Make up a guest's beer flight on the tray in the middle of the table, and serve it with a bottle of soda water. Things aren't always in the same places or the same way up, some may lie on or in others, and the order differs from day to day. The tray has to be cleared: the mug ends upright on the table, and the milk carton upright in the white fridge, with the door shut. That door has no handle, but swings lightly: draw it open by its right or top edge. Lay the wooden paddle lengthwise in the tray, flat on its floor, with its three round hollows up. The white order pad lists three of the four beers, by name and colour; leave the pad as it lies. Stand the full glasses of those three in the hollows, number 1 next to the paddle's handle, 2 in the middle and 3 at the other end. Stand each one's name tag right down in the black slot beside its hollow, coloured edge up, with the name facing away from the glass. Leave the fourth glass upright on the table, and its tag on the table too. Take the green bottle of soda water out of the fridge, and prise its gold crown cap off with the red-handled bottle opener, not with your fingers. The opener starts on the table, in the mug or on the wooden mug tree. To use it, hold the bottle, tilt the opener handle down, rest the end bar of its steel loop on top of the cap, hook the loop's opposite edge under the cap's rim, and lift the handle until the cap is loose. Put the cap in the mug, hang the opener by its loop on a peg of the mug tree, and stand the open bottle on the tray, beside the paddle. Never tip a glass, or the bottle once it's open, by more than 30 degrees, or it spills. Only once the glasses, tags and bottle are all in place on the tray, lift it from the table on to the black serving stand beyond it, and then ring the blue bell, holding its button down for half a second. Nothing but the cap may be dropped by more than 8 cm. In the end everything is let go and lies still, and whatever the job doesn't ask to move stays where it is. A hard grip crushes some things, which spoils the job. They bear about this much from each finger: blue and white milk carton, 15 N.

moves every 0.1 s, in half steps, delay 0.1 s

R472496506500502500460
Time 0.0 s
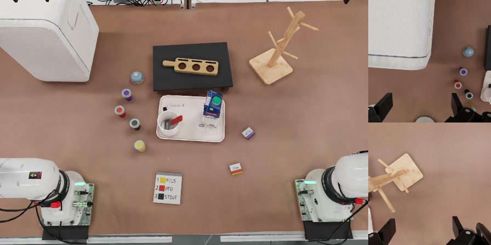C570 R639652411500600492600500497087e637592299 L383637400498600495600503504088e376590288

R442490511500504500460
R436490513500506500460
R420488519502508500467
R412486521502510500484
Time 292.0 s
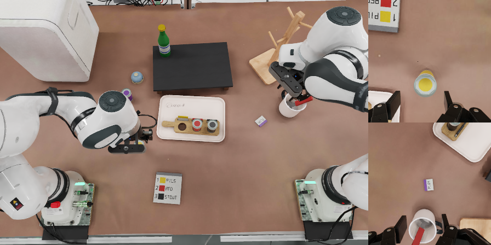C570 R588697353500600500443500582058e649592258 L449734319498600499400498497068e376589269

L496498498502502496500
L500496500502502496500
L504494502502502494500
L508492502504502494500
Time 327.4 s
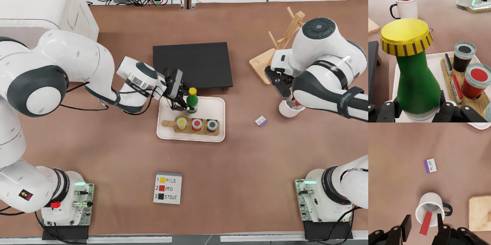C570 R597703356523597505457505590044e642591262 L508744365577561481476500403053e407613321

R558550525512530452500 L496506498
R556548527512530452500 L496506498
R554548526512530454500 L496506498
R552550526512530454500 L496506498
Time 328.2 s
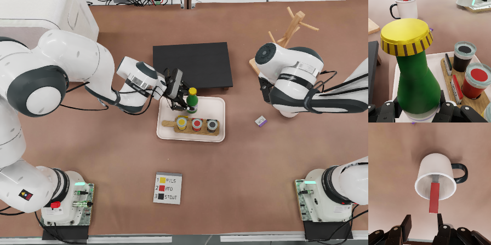C570 R614717361564577503488506599044e627590285 L508744365577561481476500403053e407613321

R530522518510516472500 L496506498
R522518514508512478500 L496506498
R518518512506510480500 L496506498
R516516510506508482500 L496506498
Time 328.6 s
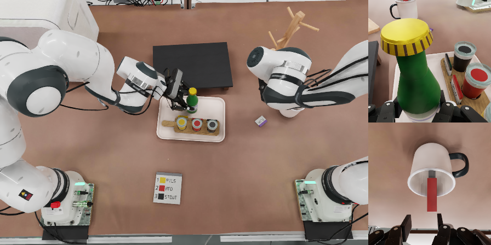C570 R618721362573569500497504600044e623592295 L508744365577561481476500403053e407613321

R516514510506506484500 L496506498
R516514510506506484500 L496506498
R514512508504504486500 L496506498
R514512508504504488500 L496506498
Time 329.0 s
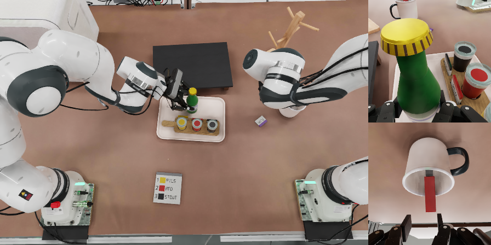C570 R620722363577564498501502600044e621594301 L508744365577561481476500403053e407613321

R514512508504506488500 L496506498
R512508508504504490500 L496506498
R510506508504502492500 L496506498
R506504506504500494500 L496506498
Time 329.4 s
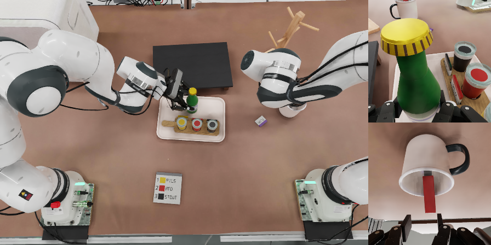C570 R621724364579561496504501600044e619596304 L508744365577561481476500403053e407613321

R506502504 L496506498
R506500504 L496506498
R506500504 L496506498
R506502502 L496506498
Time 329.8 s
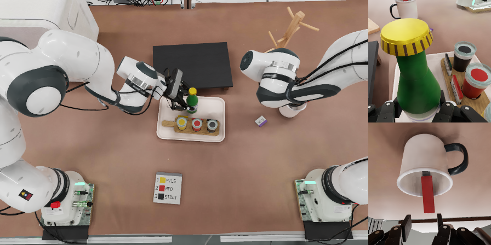C570 R621724364580560497504500600044e619596305 L508744365577561481476500403053e407613321

R504502500 L496506498
L496506498
L496506498
L496506498
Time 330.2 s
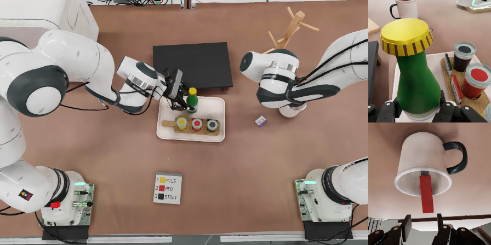C570 R622724364581559497504499600044e619596306 L508744365577561481476500403053e407613321

L496506498
L496506498
R510514502496500494500 L496506498
R518526506492500490500 L496506498
R518528506492500490500 L496506498
R518534506492502492500 L496506498
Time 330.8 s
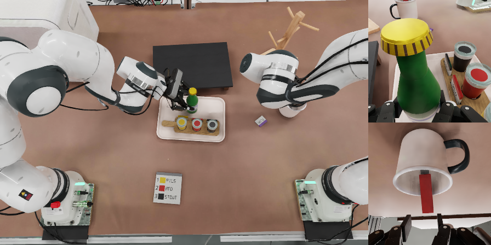C570 R624725364582557497503501600044e618597307 L508744365577561481476500403053e407613321

R516532506494502494500 L496506498
R516526506496502494500 L496506498
R512518506 L496506498
R510514504 L496506498
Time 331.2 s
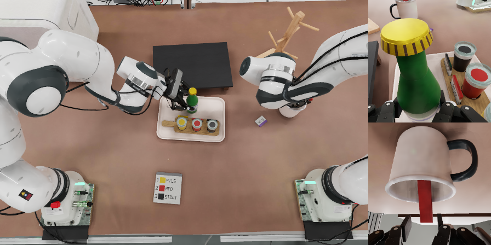C570 R627730365584553495504503600044e617600312 L508744365577561481476500403053e407613321

R510512504 L496506498
R510512502 L496506498
R510512502 L496506498
R510512502 L496506498
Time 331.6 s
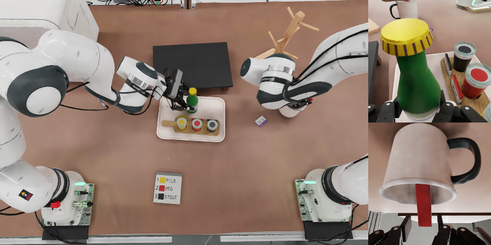C570 R629731365585552494504504600044e616601314 L508744365577561481476500403053e407613321

R510514500 L496506498
R506514500 L496506498
R504512498 L496506498
R502512498 L496506498
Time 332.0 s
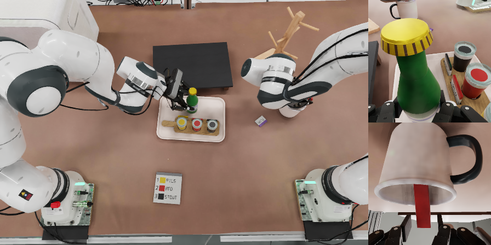C570 R630732365586551494505504600044e616601315 L508744365577561481476500403053e407613321

R500510500 L496506498
R500510500 L496506498
R500510500 L496506498
R500510498 L496506498
R502508498 L496506498
R504504498 L496506498
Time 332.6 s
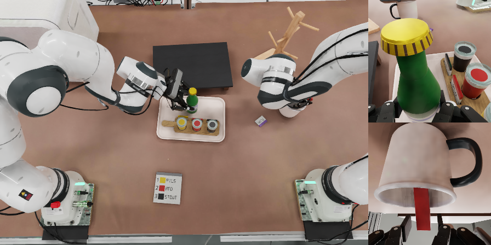C570 R630733365585552494504504600044e616601315 L508744365577561481476500403053e407613321

L496506498
L496506498
L496506498
L496506498
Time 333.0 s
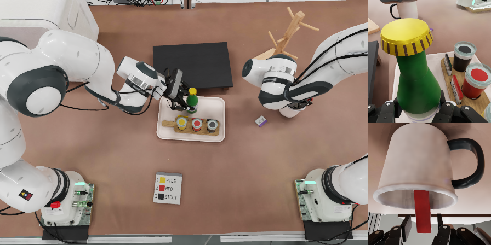C570 R630733365585553494505504600044e617601315 L508744365577561481476500403053e407613321

L496506498
L496506498
L496506498
L496506498
L496506498
L496506498
L496506498
L496506498
L496506498
R500498500498500500460 L496506498
R500498500498500500460 L496506498
R500498500498500500460 L496506498
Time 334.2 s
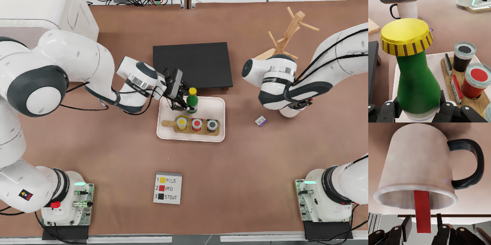C570 R630733365585553494504504600025e617601315 L508744365577561481476500403053e407613321

R500498500498500500474 L496506498
R500498500498500500478 L496506498
R500498500498500500478 L496506498
R500498500498500500478 L496506498
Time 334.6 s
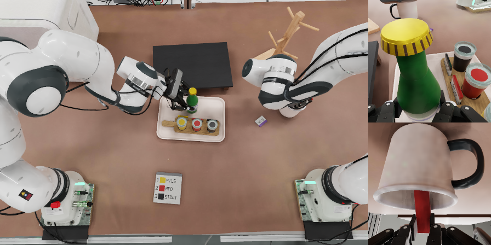C570 R630733365585553494504504600022e617601315 L508744365577561481476500403053e407613321

L496506498
L496506498
L496506498
L496506498
L496506498
L496506498
L496506498
L496506498
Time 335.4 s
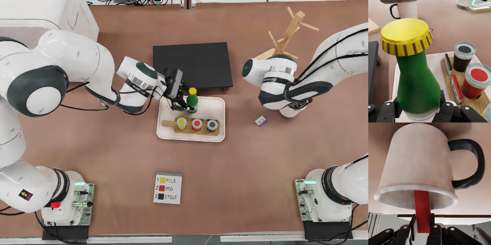C570 R630733365585553494504505600022e617601314 L508744365577561481476500403053e407613321

L496506498
L496506498
L496506498
L496506498
R500472498 L496506498
R498446498 L496506498
R498420498 L496506498
R496404494 L496506498
R494398492 L496506498
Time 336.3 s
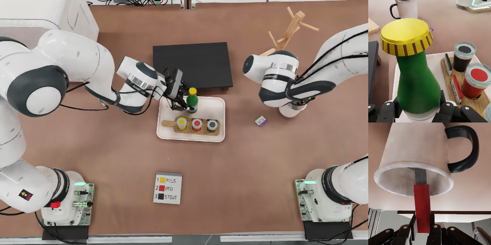C570 R631726366585552494504505600022e618599311 L508744365577561481476500403053e407613321

R494398490 L496506498
R472422488502500516490 L496506498
R448446490500500530490 L496506498
R424482489500498544490 L496506498
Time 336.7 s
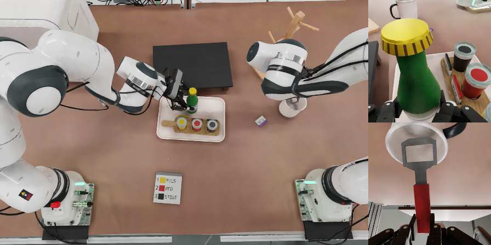C570 R629711367584554494504505600022e622594301 L508744365577561481476500403053e407613321

R408512495502498552490 L496506498
R430520497502498540490 L496506498
R430532497502498540490 L496506498
R424540495500498544490 L496506498
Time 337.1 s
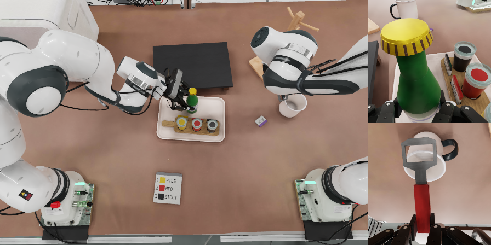C570 R617710366570571494502506600022e625591292 L508744365577561481476500403053e407613321

R440536495500500536490 L496506498
R436532497500500540490 L496506498
R428532499500500546490 L496506498
R442526499502500538490 L496506498
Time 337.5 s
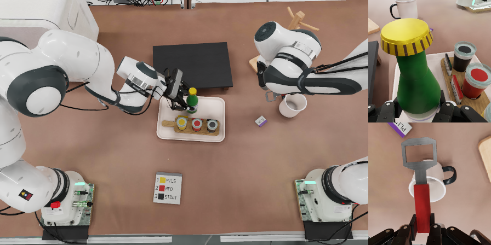C570 R606715366553584494500508600022e626591290 L508744365577561481476500403053e407613321

R438526499502500542490 L496506498
R428530497502502546490 L496506498
R442524497502502538490 L496506498
R438524499502502540490 L496506498
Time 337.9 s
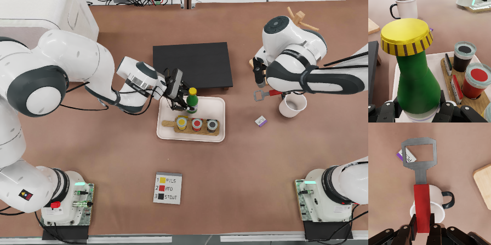C570 R597718367538592494498508600022e627590288 L508744365577561481476500403053e407613321

R426528497502502544490 L496506498
R440524497502502536490 L496506498
R434524497502502538490 L496506498
R424526497502502544490 L496506498
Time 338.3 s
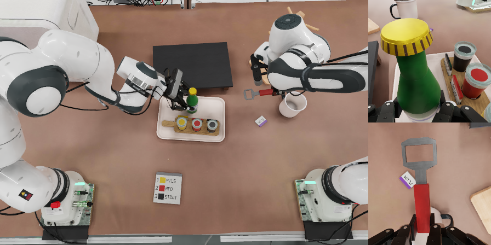C570 R588721367519598493496507600022e628590288 L508744365577561481476500403053e407613321

R438520497502502536490 L496506498
R436524499502502538490 L496506498
R426528499500502544490 L496506498
R440524499500502536490 L496506498
